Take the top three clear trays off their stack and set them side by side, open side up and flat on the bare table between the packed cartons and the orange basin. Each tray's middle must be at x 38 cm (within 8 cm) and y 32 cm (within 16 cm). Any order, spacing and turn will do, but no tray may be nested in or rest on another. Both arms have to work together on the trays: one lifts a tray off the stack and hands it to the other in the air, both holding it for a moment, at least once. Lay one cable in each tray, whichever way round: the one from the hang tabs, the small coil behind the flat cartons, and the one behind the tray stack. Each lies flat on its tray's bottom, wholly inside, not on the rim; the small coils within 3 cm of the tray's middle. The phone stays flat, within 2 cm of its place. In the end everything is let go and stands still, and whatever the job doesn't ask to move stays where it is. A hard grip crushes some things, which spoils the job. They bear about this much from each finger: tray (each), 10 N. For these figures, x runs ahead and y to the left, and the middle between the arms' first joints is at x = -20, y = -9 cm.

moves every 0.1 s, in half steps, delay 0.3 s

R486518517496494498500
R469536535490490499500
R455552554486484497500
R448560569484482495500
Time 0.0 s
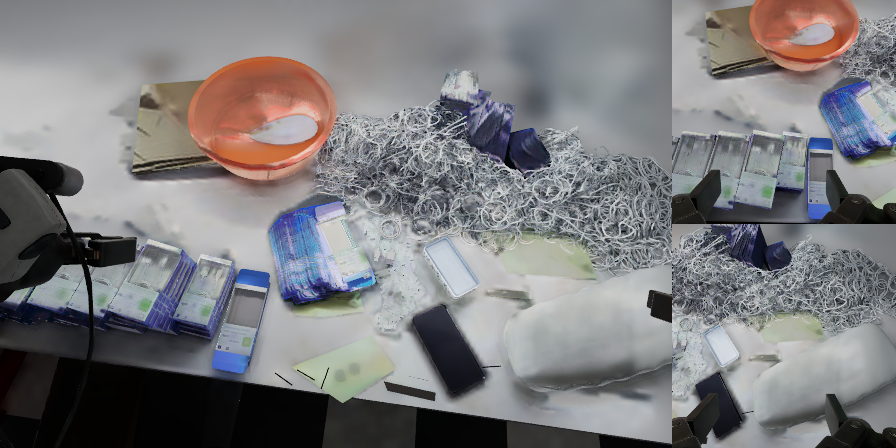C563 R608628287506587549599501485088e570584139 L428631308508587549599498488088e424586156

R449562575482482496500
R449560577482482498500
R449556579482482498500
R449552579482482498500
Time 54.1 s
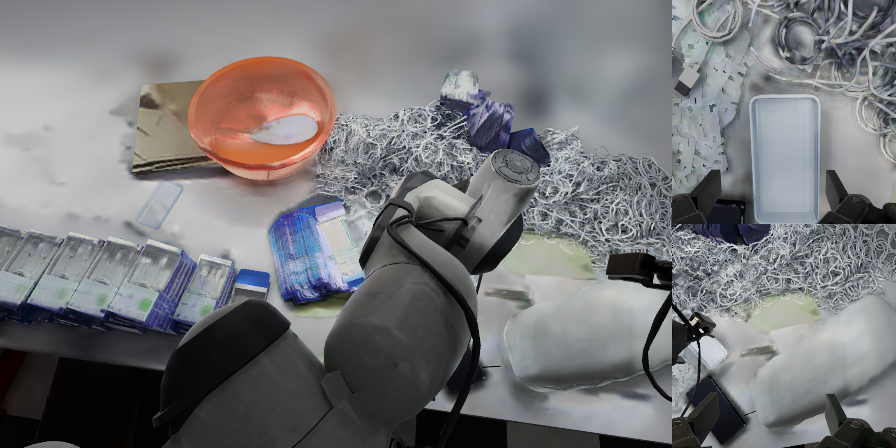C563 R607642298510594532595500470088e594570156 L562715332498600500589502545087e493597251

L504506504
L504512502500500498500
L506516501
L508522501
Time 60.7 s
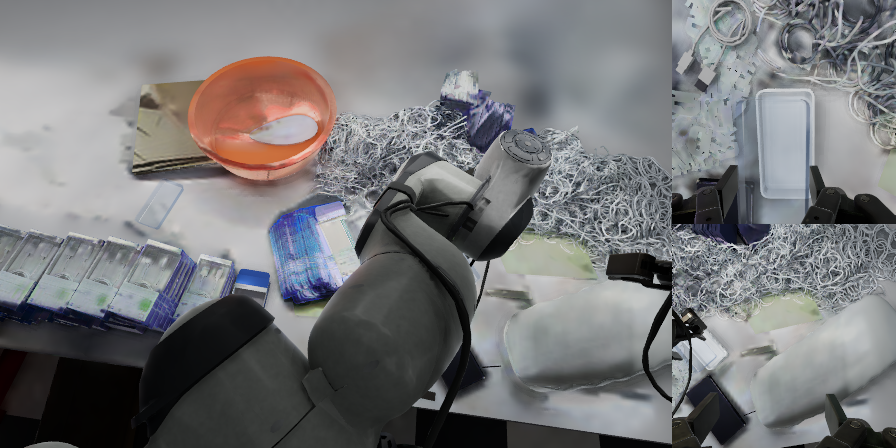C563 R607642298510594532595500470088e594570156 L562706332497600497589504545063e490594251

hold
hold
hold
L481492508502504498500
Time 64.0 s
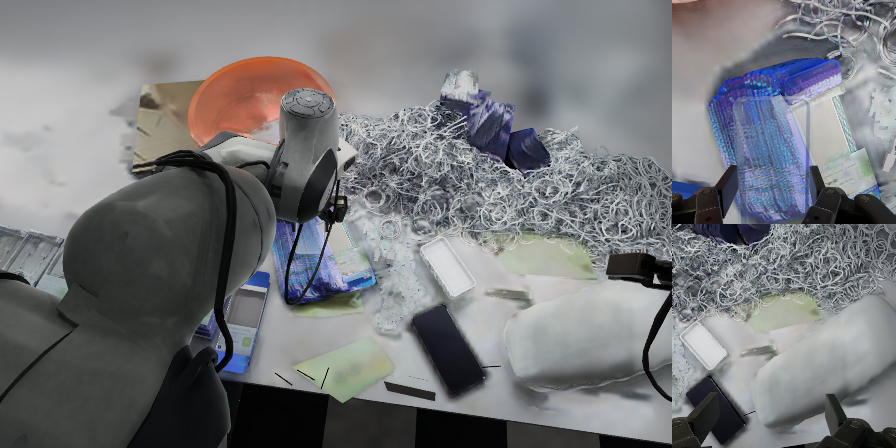C563 R607642298510594532595500470088e594570156 L489702348497600498600503500063e460571253

L427486519503522494500
L418488522505524493500
L433488518506520495500
L432490520506520495500
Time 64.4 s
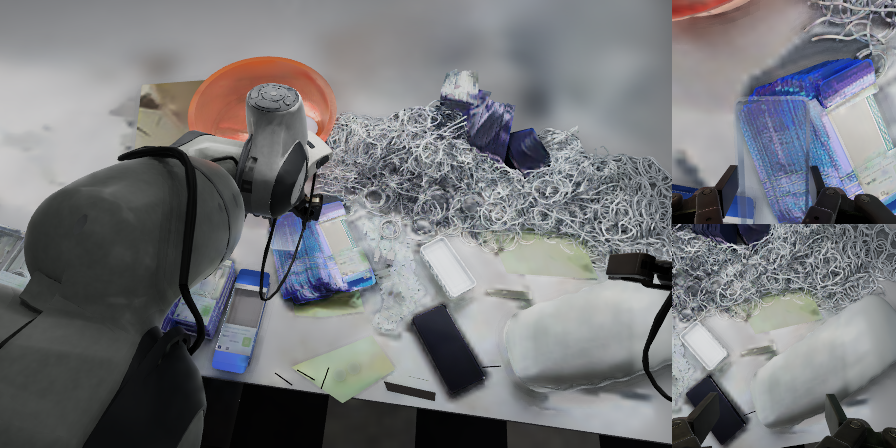C563 R607642298510594532595500470088e594570156 L478702351497600497600503492063e456570254

L430490521506520495500
L420494525505524493500
L434492522506520495500
L430496523506516495500
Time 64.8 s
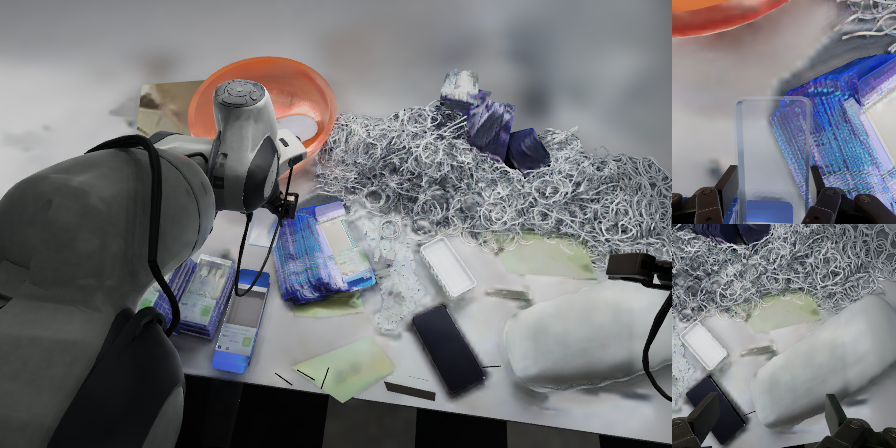C563 R607642298510594532595500470088e594570156 L466702353497600497599502484063e453569256

L428500525506514495500
L420504529506516495500
L436502526504512496500
L432510530504512496500
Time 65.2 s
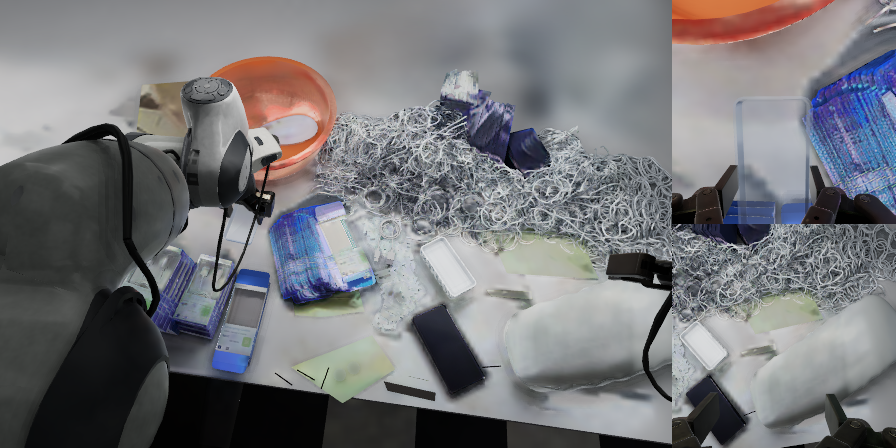C563 R607642298510594532595500470088e594570156 L455703355497600498597502477063e449569257

L431516534504512496500
L423524539506512495500
L441522540506510495500
L444530543505508493500
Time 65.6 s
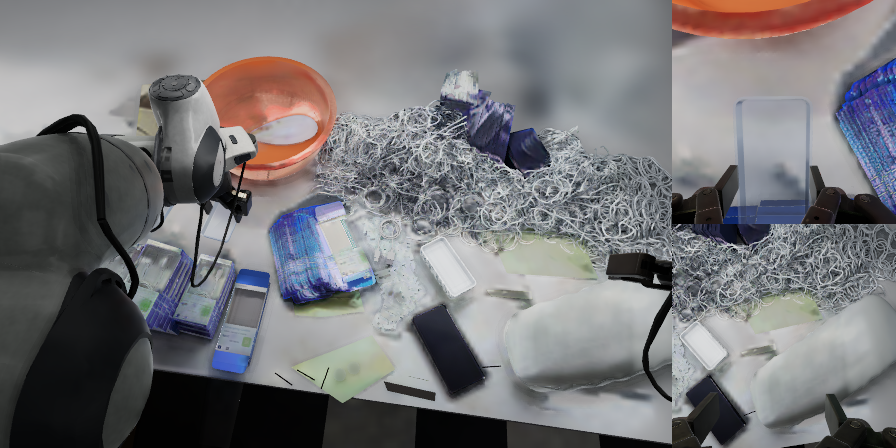C563 R607642298510594532595500470088e594570156 L444703357497600497596502472063e446569259

L446538549505510493500
L443546553505510493500
L456540548505508493500
L470548545505506493500
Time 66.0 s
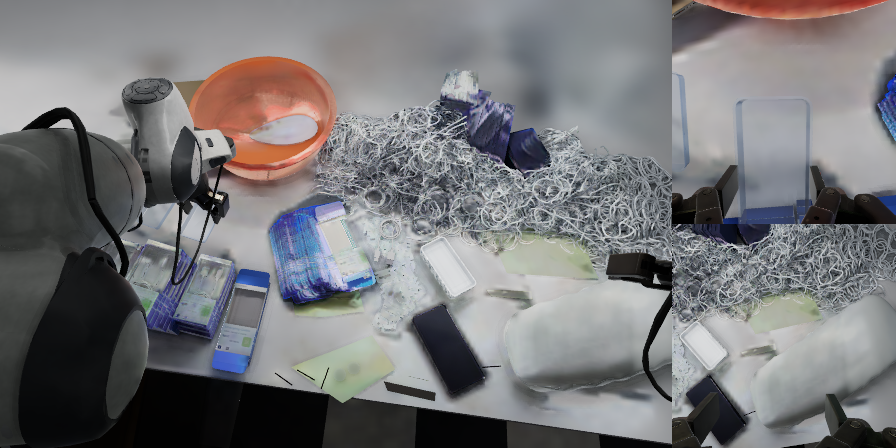C563 R607642298510594532595500470088e594570156 L432706358496600497595503468063e444571262

L484548542505506491500
L492550539505504491500
L491546537507504491500
L493536537507504493500
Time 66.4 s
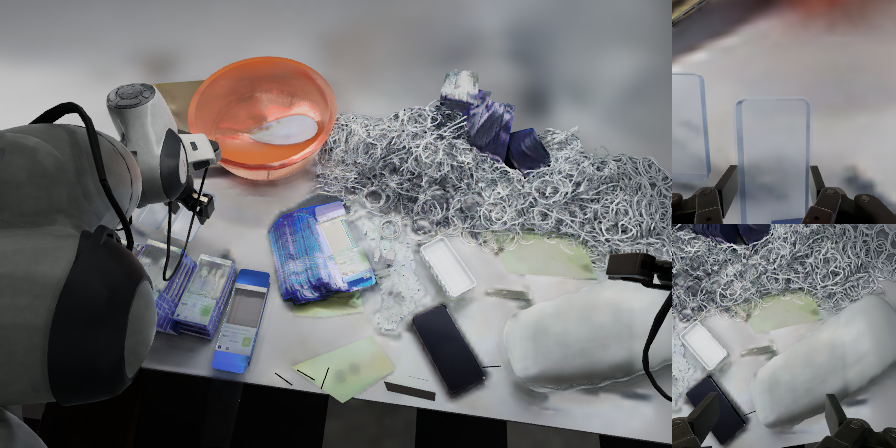C563 R607642298510594532595500470088e594570156 L423712361496600497594503466063e443574268

L499532534507502493500
L505526532507502491500
L507524530507502491500
L507524530507502491500
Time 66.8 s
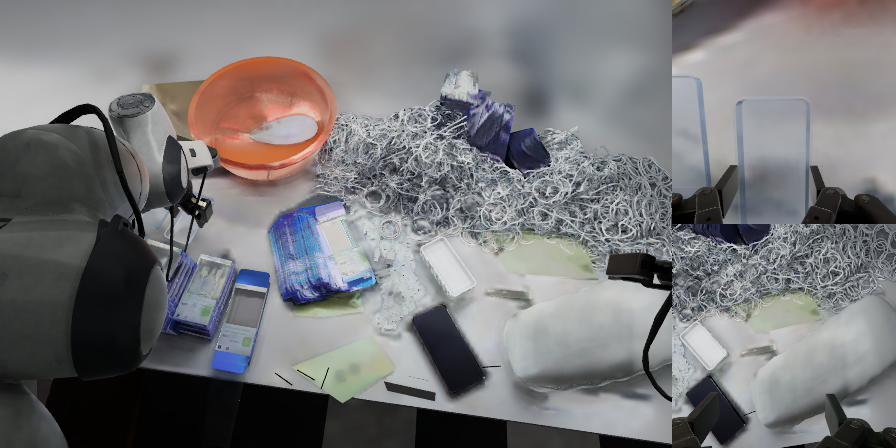C563 R607642298510594532595500470088e594570156 L421718362496600497593503465063e443578272

L505524528505502491500
L505524530505502491500
L507520530507502491500
L507514530507502491500
